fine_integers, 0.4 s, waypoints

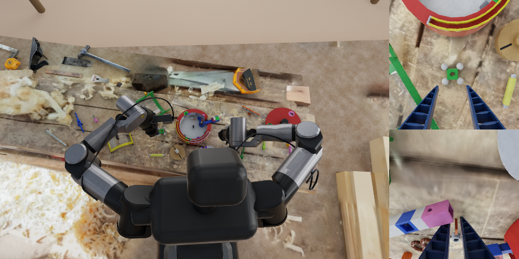R 349 -168 13, 24 -2 -97, 6 100 0, 15. L 381 194 61, 4 -26 -97, -99 -13 0, 44. Camera -14 33 1271, 30 -2 -95, -5 -100 1
34910,-16825,1265,860,28992,-128,1539,38133,19433,6130,22185,-19526,2974,4424

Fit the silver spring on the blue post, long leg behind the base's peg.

35814,-16808,2056,1071,31608,40,1580,38112,19407,6128,22187,-19537,2984,4478
